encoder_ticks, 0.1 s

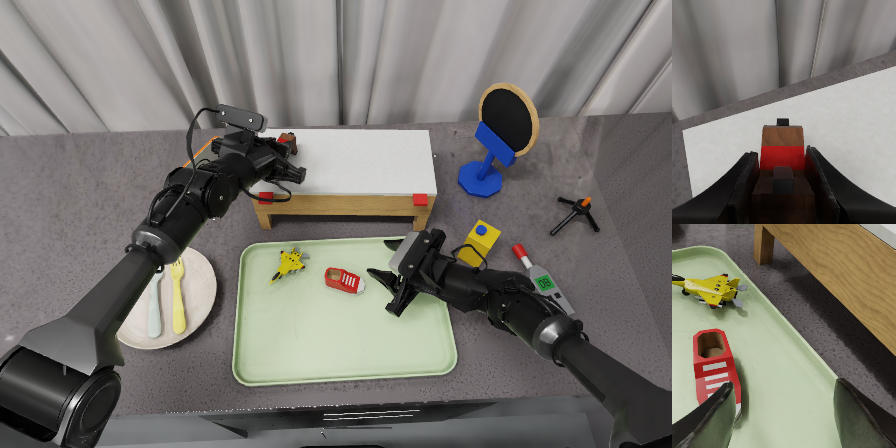R joints 17 82 -40 -84 -32 54, 328 -83 83, 54 69 -49, 83 -55 14, 52. L joints -20 99 -87 -7 22 9, 491 92 183, 79 -35 -51, -41 -91 -2, 24. Camera 4 -2 722, 53 0 -85, -2 -100 -1
2237,2981,1591,1095,1684,2663,52,1823,3177,1059,1963,2296,2149,24

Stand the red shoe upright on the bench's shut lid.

2207,3050,1592,1135,1522,2583,53,1822,3176,1072,1951,2281,2153,18
